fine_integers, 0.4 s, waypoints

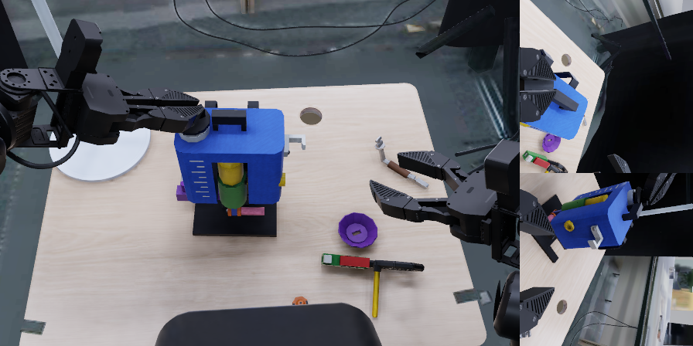R 427 -217 241, 66 61 -44, 67 -74 0, 64. L 516 76 304, 37 -77 -52, -90 -44 0, 12. Camera 19 0 906, 54 -3 -84, -5 -100 0
42743,-21678,24074,-22209,-8566,-13867,6432,51632,7600,30399,20036,-12545,11182,1209

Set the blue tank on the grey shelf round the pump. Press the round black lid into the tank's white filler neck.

42745,-21681,24086,-22215,-8570,-13861,6566,51693,7701,29355,20070,-12548,11212,0
